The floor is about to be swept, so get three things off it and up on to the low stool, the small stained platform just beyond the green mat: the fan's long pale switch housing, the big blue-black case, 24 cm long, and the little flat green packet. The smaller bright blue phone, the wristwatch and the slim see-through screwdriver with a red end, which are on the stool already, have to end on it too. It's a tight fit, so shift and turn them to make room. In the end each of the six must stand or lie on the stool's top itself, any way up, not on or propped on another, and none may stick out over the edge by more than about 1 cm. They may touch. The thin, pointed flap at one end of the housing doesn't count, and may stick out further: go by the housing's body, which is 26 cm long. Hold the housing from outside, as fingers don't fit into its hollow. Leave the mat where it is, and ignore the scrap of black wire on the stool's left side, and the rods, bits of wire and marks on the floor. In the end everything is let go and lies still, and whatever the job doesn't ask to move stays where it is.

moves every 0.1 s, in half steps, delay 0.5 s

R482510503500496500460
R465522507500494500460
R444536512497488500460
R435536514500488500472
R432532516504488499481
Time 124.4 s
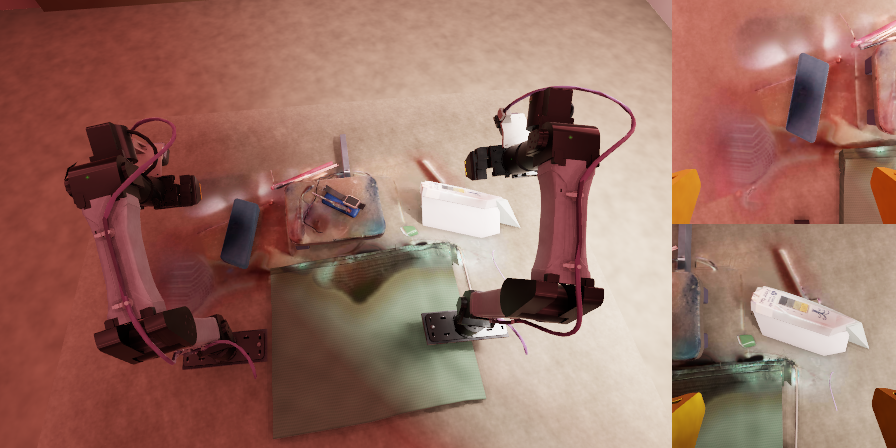C563 R584664369495588548600500510093 L407665354494589546599501511093

R433534518504488499494
R435532520504486499500
R434532522504486499500
R433536524504484499500
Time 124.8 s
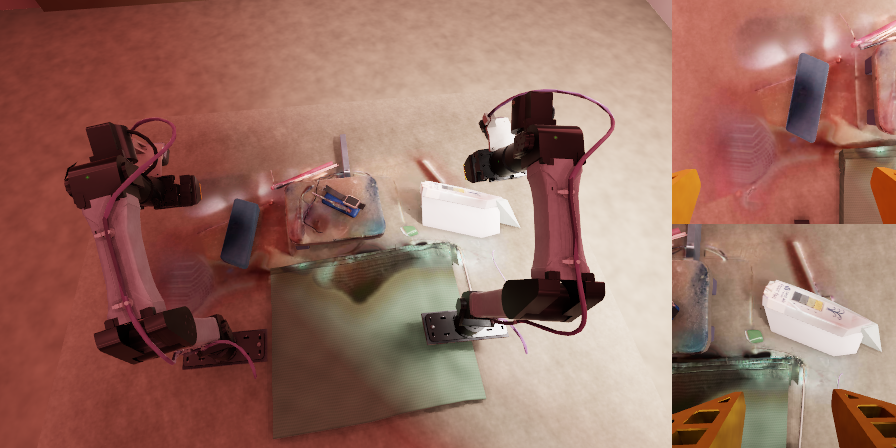C563 R575671370490590543598502518032 L407665354494589546599501511093

R431542525502484499500
R431546528499482498500
R431546528500482497500
R429546526500480497500
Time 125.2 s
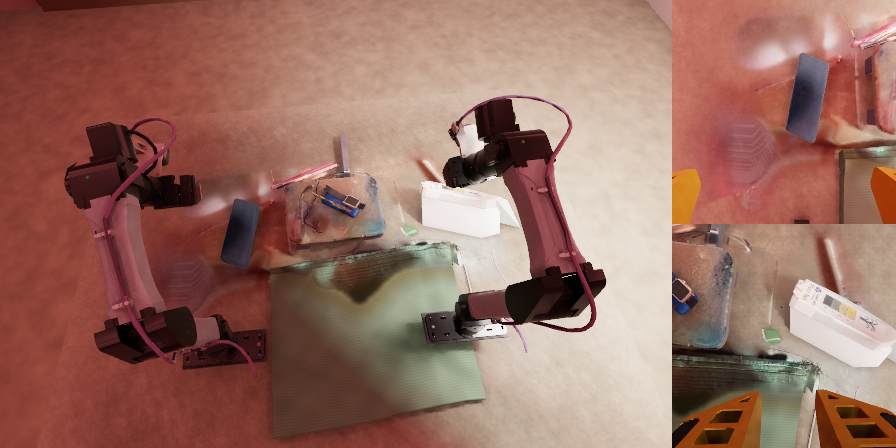C563 R564677372486590541596501529027 L407665354494589546599501511093

R428546524500478497500
R428546524500478497500
R428548524499476498500
R426550521498474497500
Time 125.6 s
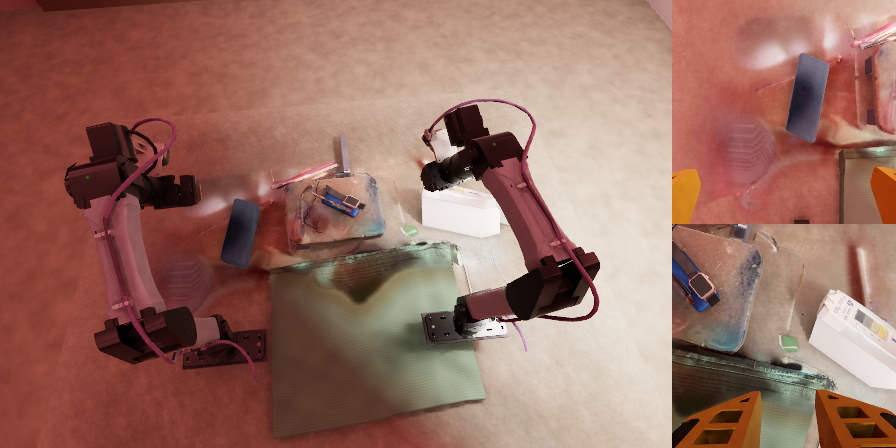C563 R552684374481591538591501541027 L407665354494589546599501511093

R426548521498472497500
R423546521500470497500
R419540522502470499500
R415534524503470500500
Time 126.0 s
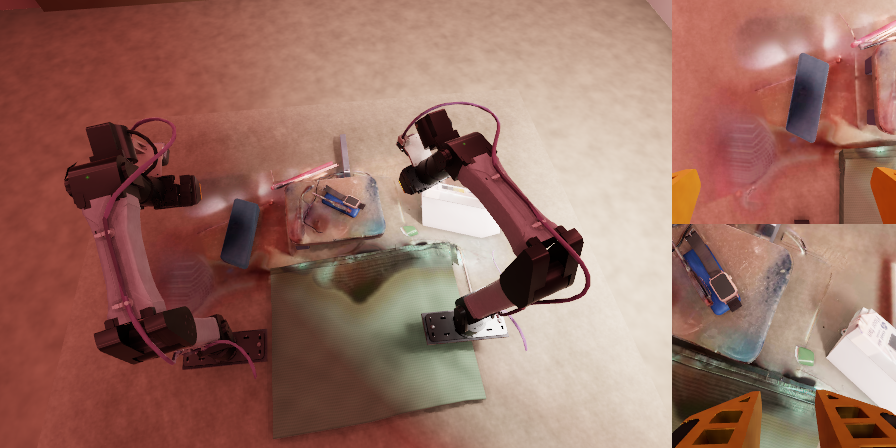C563 R540692377478591534586501552027 L407665354494589546599501511093

R412530526504470502500
R412526529504472505500
R411524528504472505500
R408526524502472506500
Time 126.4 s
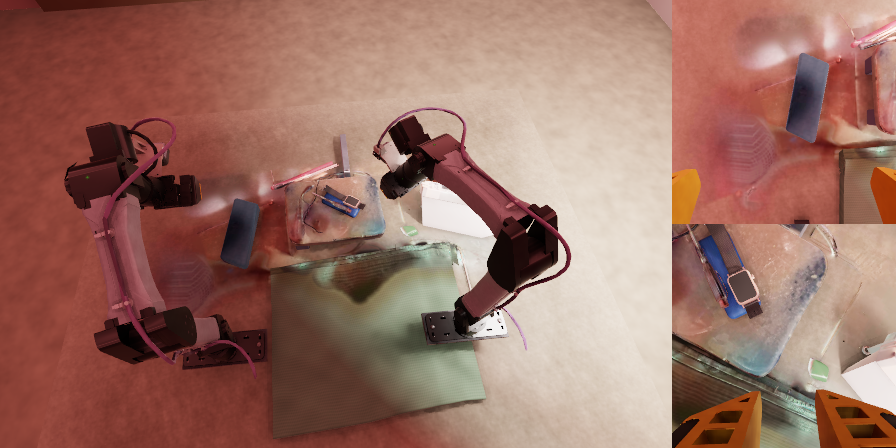C563 R530702379478594527578500563027 L407665354494589546599501511093

R407528523502472506500
R412528519501474504500
R420524518501478504500
R440512513501482504500
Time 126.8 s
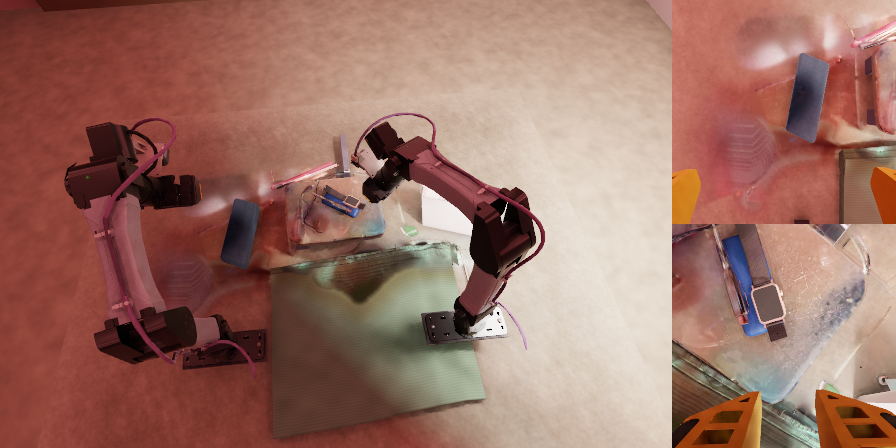C563 R518709381477594523569499572027 L407665354494589545599501511093

R450508510499486506500
R454506509499488506500
R456506508499488506500
R460508503499490506500
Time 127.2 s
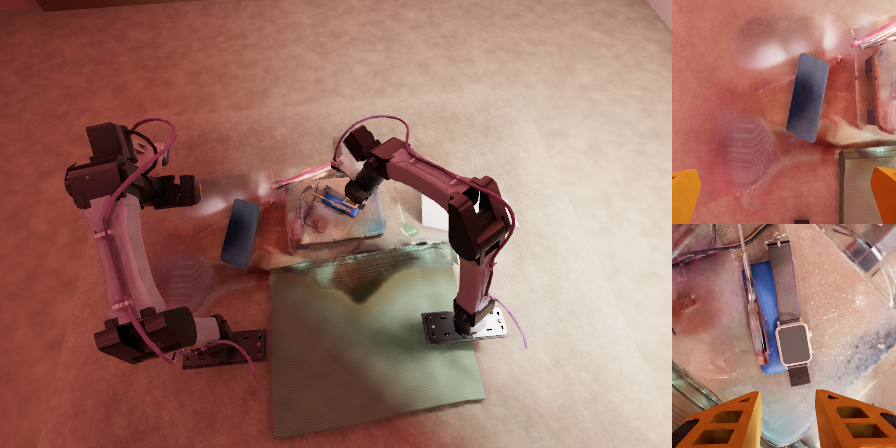C563 R507716384475595520560499580027 L407665354494589545599501511093

R461506502499490506500
R462504503499492506500
R465502504499492506500
R467502503498492504500
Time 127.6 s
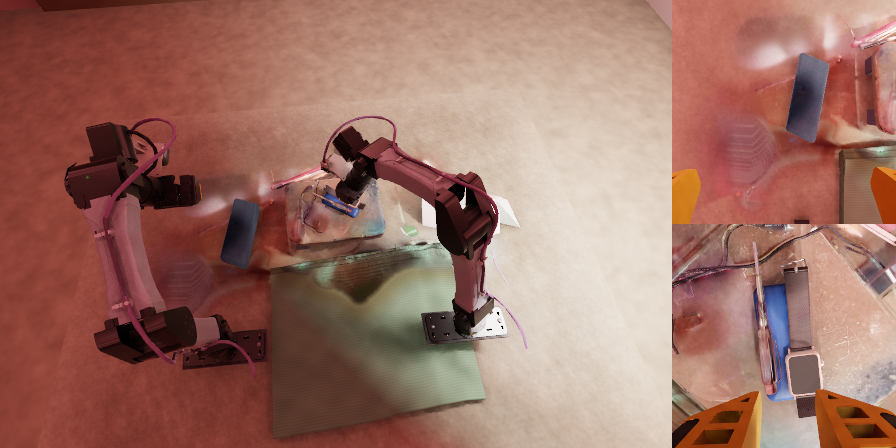C563 R502718386474595520557499582027 L407665354494589545599501511093

R468504504498492504500
R470502503498492504500
R476502498498492504500
R479500496498494504500
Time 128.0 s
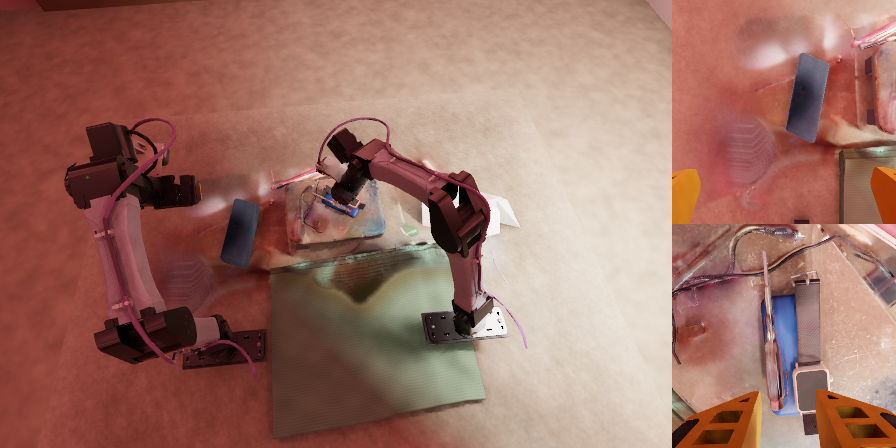C563 R499720386474595519555499584027 L407665354494589545599501511093

R482498496498494504500
R483498498498494504500
R483498498498494504500
R483498498498496504500
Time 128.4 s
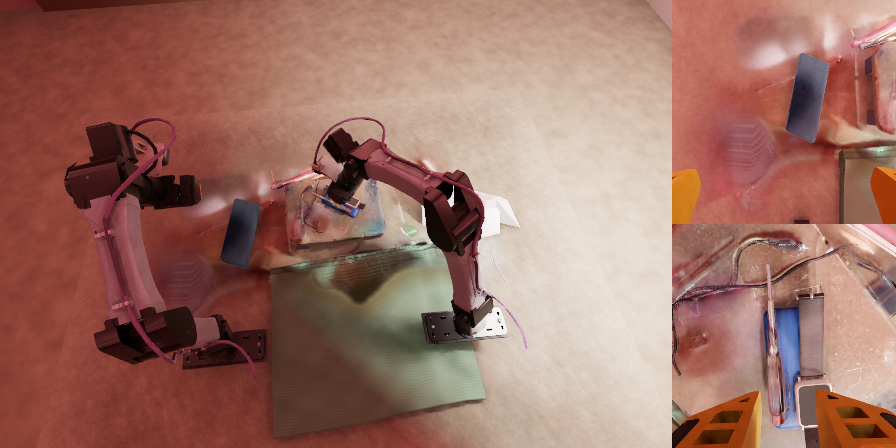C563 R497721387473594519554498584027 L407665354494589545599501511093

R483498498498496504500
R489500498
R496500498
R500502500
hold
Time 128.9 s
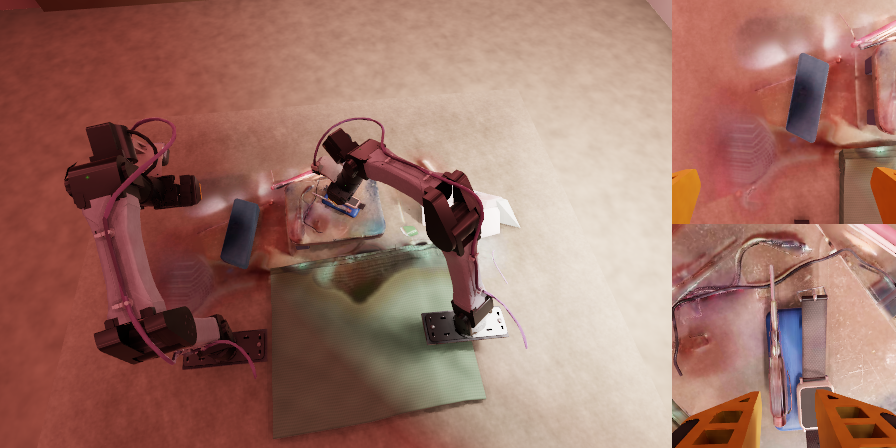C563 R496721387472594519553499585027 L407665354494589545599501511093

hold
hold
hold
hold
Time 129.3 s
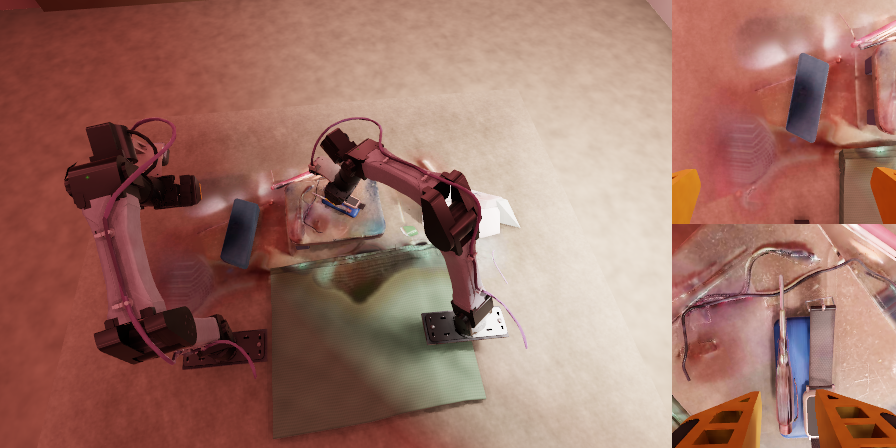C563 R495721386471594518551500586027 L407665354494589545599501511093

R503514498
R505530496
R505542496497500500500
R507554492
R508546491
R507544490
R507538492
R507536492
R510538493
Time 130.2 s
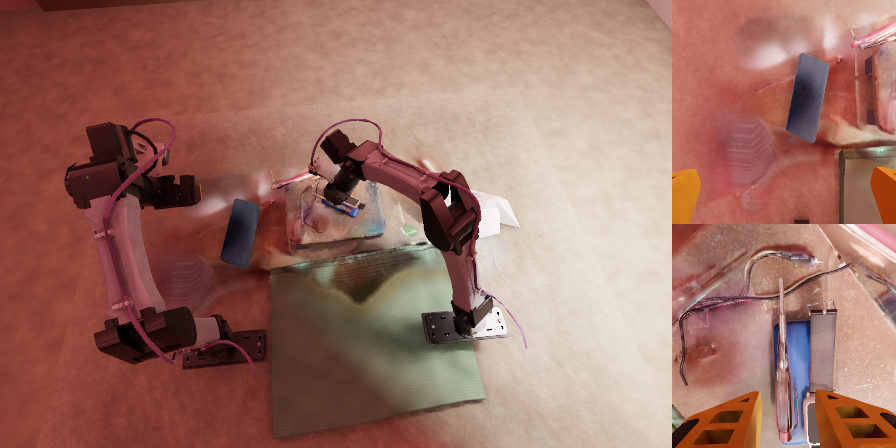C563 R494723387470594518551500586027 L407665354494589545599501511093

R508540491
R510536490
R510538490
R510538490
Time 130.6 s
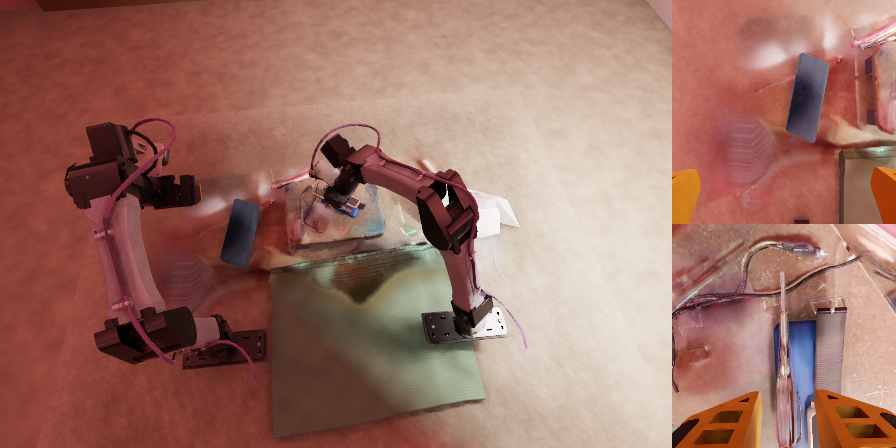C563 R494727387470594518551500586027 L407665354494589545599501511093

R510532490
R510528490
R510524490
R510522490
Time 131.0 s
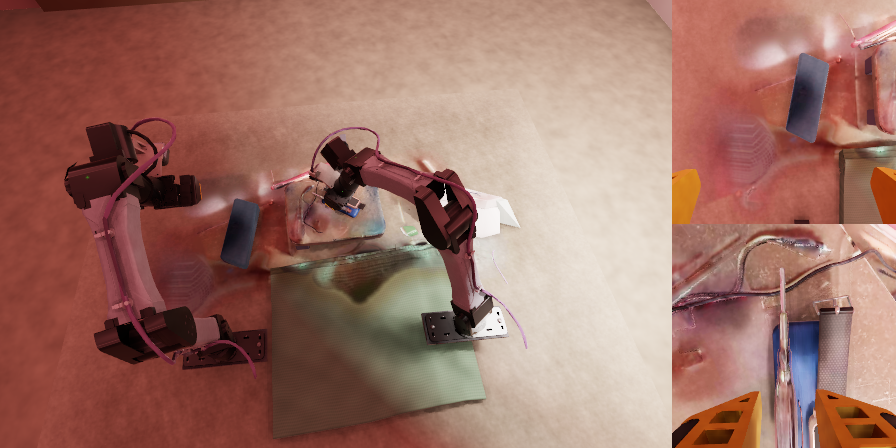C563 R494729387470594518551500586027 L407665354494589545599501511093

R512522489
R512522489
R510518490
R505510496
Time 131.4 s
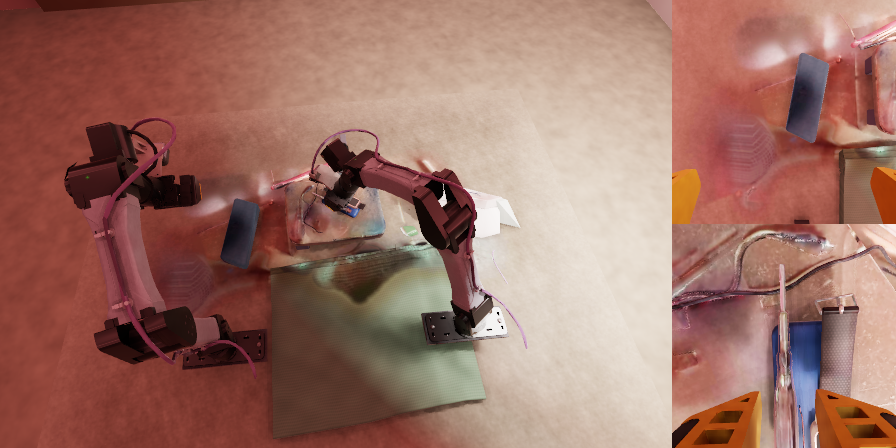C563 R494730387470594518551500586027 L407665354494589545599501511093

R502504499
hold
hold
hold
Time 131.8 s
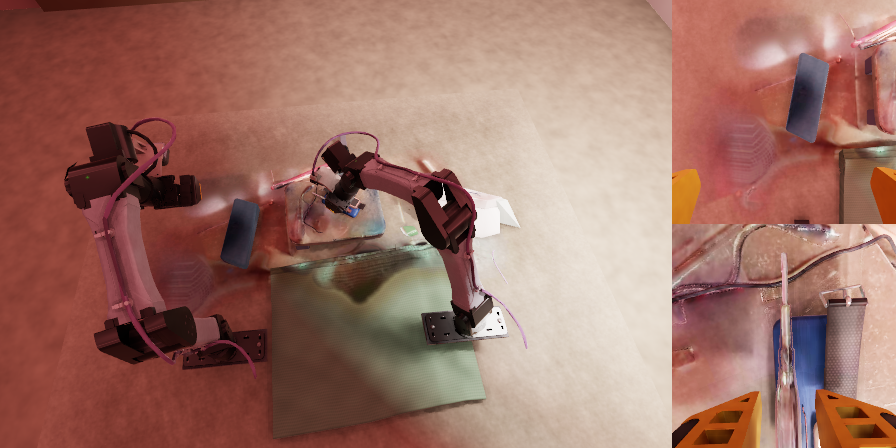C563 R495733386471594516551501586027 L407665354494589545599501511093

hold
hold
R500500500500500500474
R500500500500500500474
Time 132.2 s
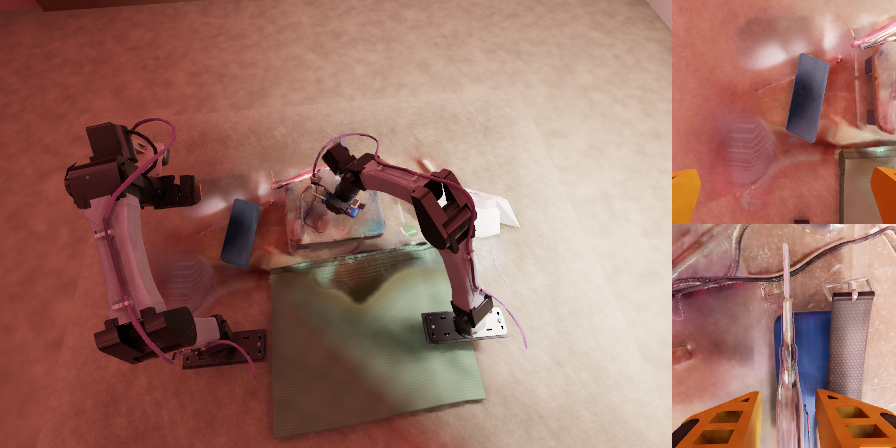C563 R495733385471594516551501586027 L407665354494589545599501511093

R500500500500500500486
R500500500500500500486
R500500500500500500486
R497484500
R493470498
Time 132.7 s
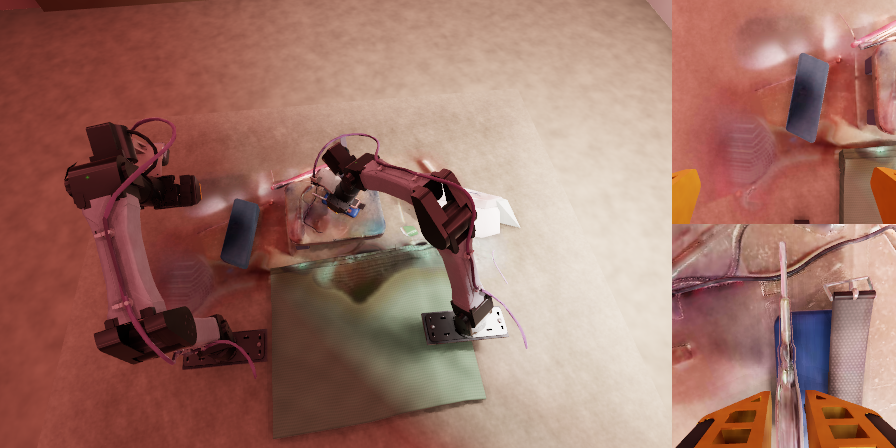C563 R495733385471594516551501586015 L407665354494589545599501511093

R477460490500510500490
R462450483500520500490
R440446478503532500490
R433450475503544498490
R437466477502554496490
R447480480501562494490
R458494484500564493490
R460498487502566493490
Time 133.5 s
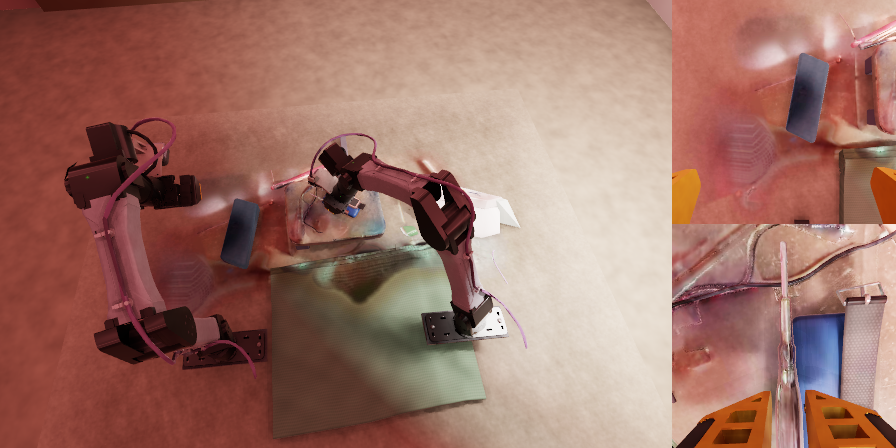C563 R490730382470594516554503584015 L407665354494589545599501511093

R463498491505562494490
R467496490505558494490
R472496493506550495490
R478494497506544495490
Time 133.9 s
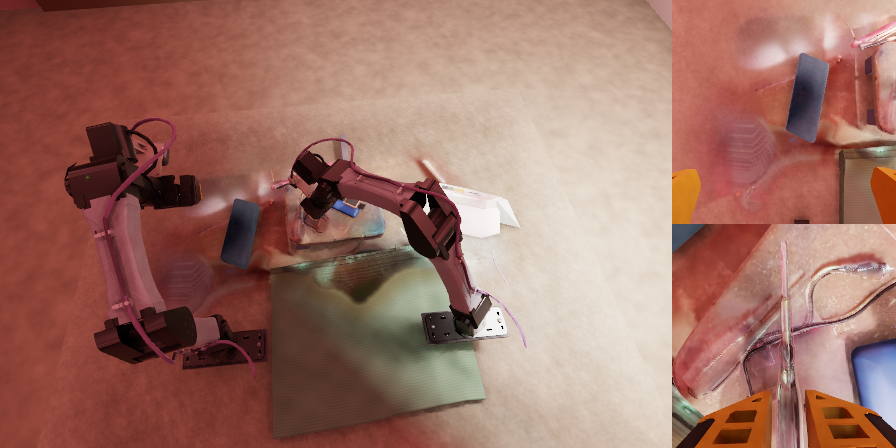C563 R477728376474594521570504571015 L407665354494589545599501511093

R486496498508538494490
R488496501508534494490
R498492504508526494490
R499494506508520494490
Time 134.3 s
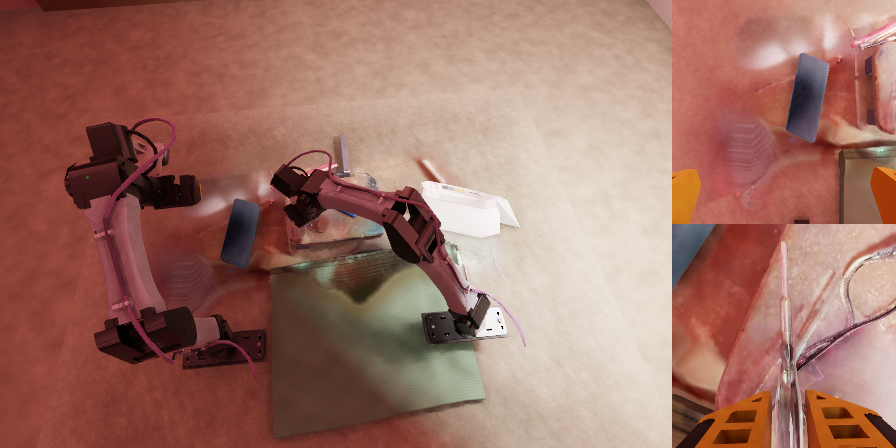C563 R468731373480595525585504553015 L407665354494589545599501511093

R502494506508516494490
R500492507508514494490
R500494507508512494490
R500494507509510496490
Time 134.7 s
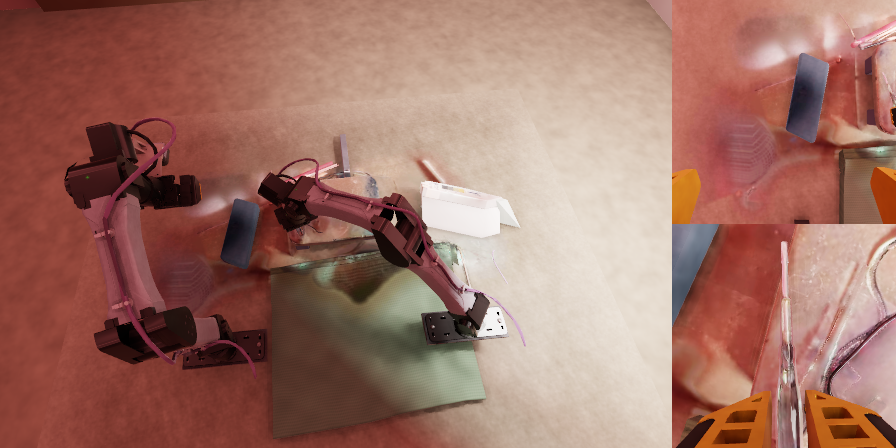C563 R464733371483595527591504541015 L407665354494589545599501511093

R504492509509508496490
R504494509509506496490
R507498510509506496490
R507498510509506496490
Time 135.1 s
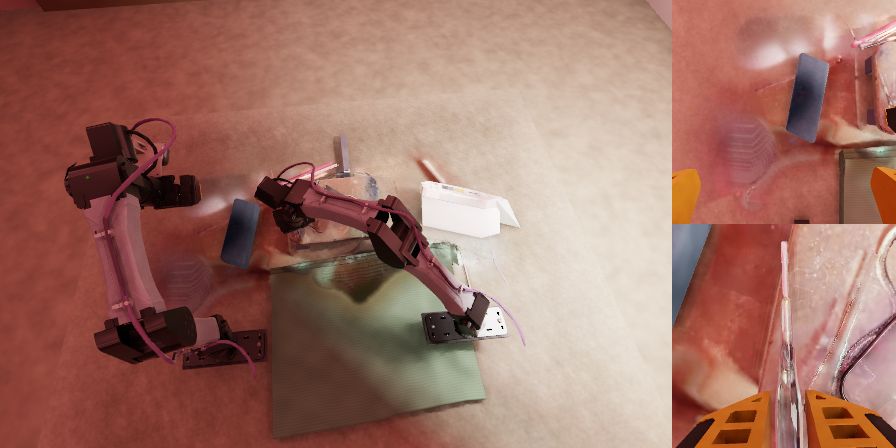C563 R463735370485595527593504537015 L407665354494589545599501511093

R507498510508506494490
R507498510508506494490
R507496510509506496490
R507494510509506496490
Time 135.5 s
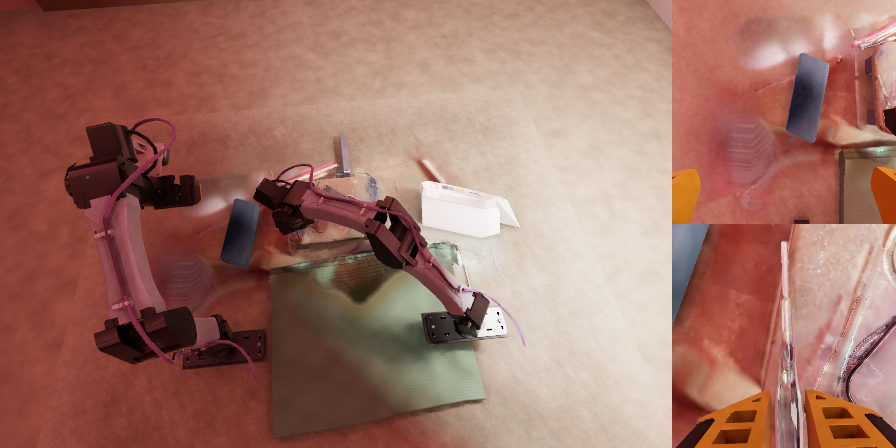C563 R463736370486595527593504537015 L407665354494589545599501511093

R507494510509506496490
R506494508509506496490
R504494505506504495490
R502496503
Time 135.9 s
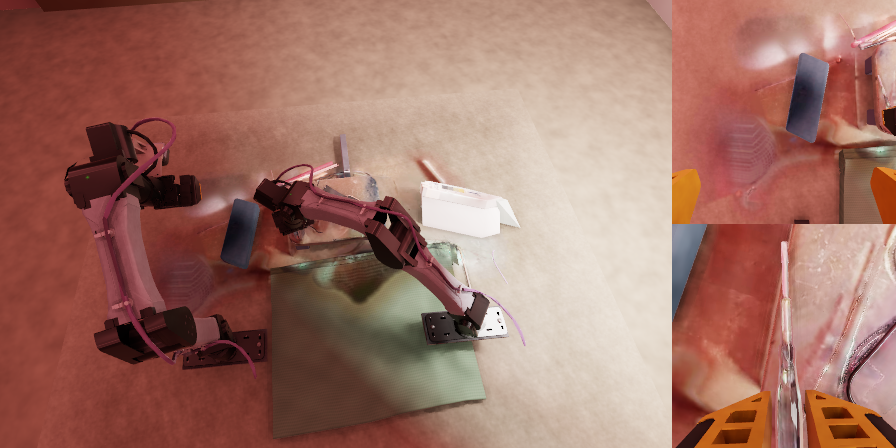C563 R463736370486595527593504537015 L407665354494589545599501511093

R501496502
R500496503
R498496501
R498494501
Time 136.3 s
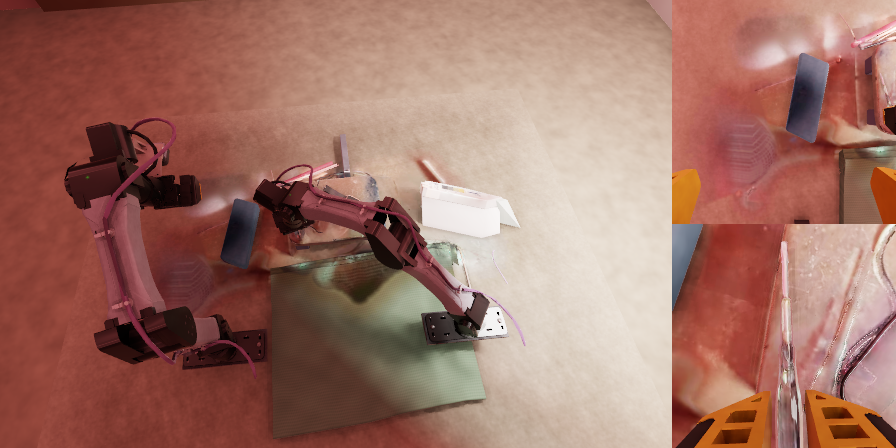C563 R464736371488594530594501535015 L407665354494589545599501511093

hold
hold
hold
hold
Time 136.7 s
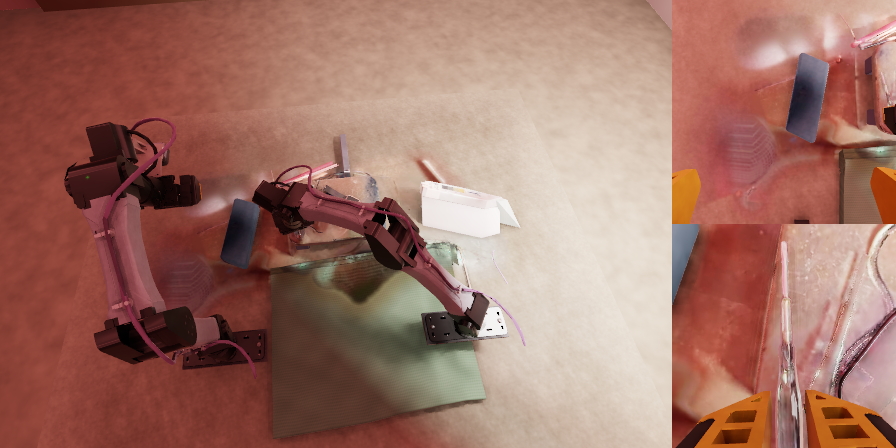C563 R464736372489594532594500534015 L407665354494589545599501511093

hold
hold
hold
hold
